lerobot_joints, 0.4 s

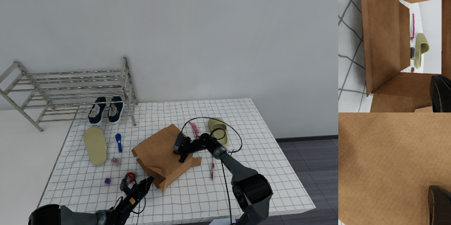R joints 16 100 -70 44 48 -76, 350 -66 145, 20 60 -77, 94 -35 -3, 0. L joints -67 82 -13 -38 -48 -67, 221 61 123, 76 -54 -35, 19 -33 92, 0. Camera -73 -9 926, 67 -3 -74, -4 -100 1
{"right_j1.pos": 15.8, "right_j2.pos": 100.2, "right_j3.pos": -69.8, "right_j4.pos": 44.1, "right_j5.pos": 48.0, "right_j6.pos": -75.6, "right_grip.pos": 0, "left_j1.pos": -66.9, "left_j2.pos": 81.8, "left_j3.pos": -13.1, "left_j4.pos": -38.5, "left_j5.pos": -48.4, "left_j6.pos": -66.6, "left_grip.pos": 0}

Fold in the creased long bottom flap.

{"right_j1.pos": 15.4, "right_j2.pos": 101.0, "right_j3.pos": -68.6, "right_j4.pos": 44.5, "right_j5.pos": 46.0, "right_j6.pos": -76.0, "right_grip.pos": 0, "left_j1.pos": -35.3, "left_j2.pos": 69.3, "left_j3.pos": -22.2, "left_j4.pos": -2.2, "left_j5.pos": -21.2, "left_j6.pos": -80.5, "left_grip.pos": 0}
